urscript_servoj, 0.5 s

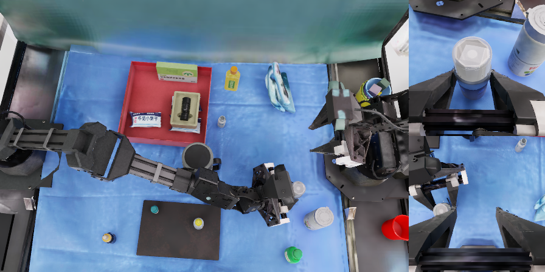R joints -1 -54 49 0 63 0, -5 -269 244, 0 57 -82, 100 1 1, 46. L joints -13 57 -38 60 26 -71, -87 -261 54, 20 -83 -52, -97 -23 -1, 38. Camera -272 -29 942, 35 0 -94, 3 -100 1
servoj([-0.0144, -0.9412, 0.8499, 0.0075, 1.0937, -0.0072]) # right
rq_move(85) # right
servoj([-0.2210, 0.9974, -0.6557, 1.0450, 0.4473, -1.2379]) # left
rq_move(114) # left

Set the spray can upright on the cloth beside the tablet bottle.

rq_move(86) # right
servoj([-0.2186, 0.9839, -0.6592, 1.0892, 0.4360, -1.2783]) # left
rq_move(255) # left
